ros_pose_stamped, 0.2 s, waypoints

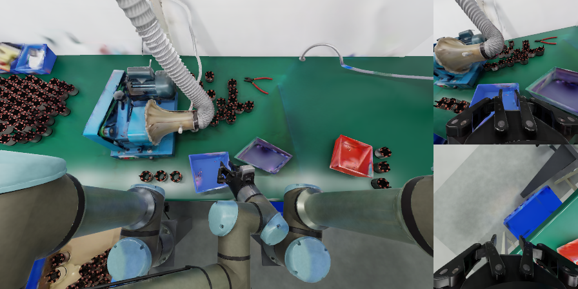R 41 -721 110, 1 0 -100, 72 70 1, 58. L 293 -34 113, 68 33 -65, 19 -94 -27, 31. Camera 150 6 788, 32 0 -95, 0 -100 0
right_pose: {position: {x: 0.0413, y: -0.7207, z: 0.1105}, orientation: {x: 0.390, y: 0.921, z: 0.003, w: 0.002}}
right_gripper: {position: 0.0585}
left_pose: {position: {x: 0.2933, y: -0.0342, z: 0.1131}, orientation: {x: -0.908, y: -0.038, z: -0.384, w: 0.165}}
left_gripper: {position: 0.0313}

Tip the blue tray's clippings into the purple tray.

right_gripper: {position: 0.0582}
left_pose: {position: {x: 0.2943, y: -0.0434, z: 0.1007}, orientation: {x: -0.905, y: -0.025, z: -0.391, w: 0.167}}
left_gripper: {position: 0.0322}
